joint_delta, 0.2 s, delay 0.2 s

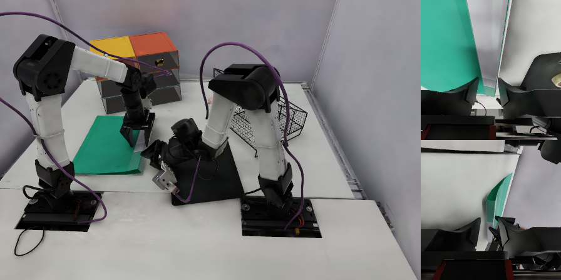R joints 60 108 31 45 -30 -108, 163 92 29, -7 89 -45, -6 45 89, 47. L joints -30 106 69 -53 1 -33, 249 142 29, 1 -2 -100, 6 -100 2, 47. Camera -437 -137 637, 76 3 -65, 4 -100 0

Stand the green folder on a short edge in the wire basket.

R522537553497531529499 L546495457559563548497
